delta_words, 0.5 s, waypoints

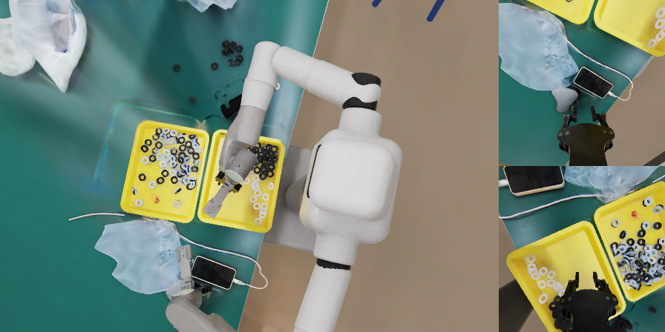R -78 1390 87, -23 96 -17, -83 -10 55, 35. L -160 1333 -245, -1 100 0, 98 1 21, 34. Camera 1465, 0 99 11, 100 0 0

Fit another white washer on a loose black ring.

R right 93 down 22 near 43 tipaway 12 ccw 27 tipright 11 close 1 L right 0 tipaway 0 open 1
